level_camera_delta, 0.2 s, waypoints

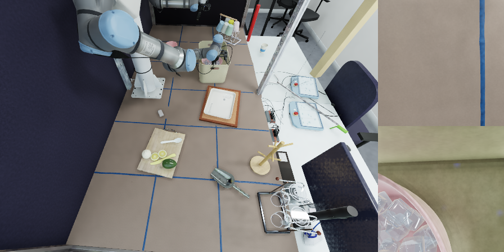R 219 940 1283, 0 98 22, 0 22 -98, 7. L 91 829 1960, -22 98 2, -13 -1 -99, 87. Camera 1037, 0 83 56, 100 0 0

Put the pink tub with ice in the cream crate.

R500504500500500500493
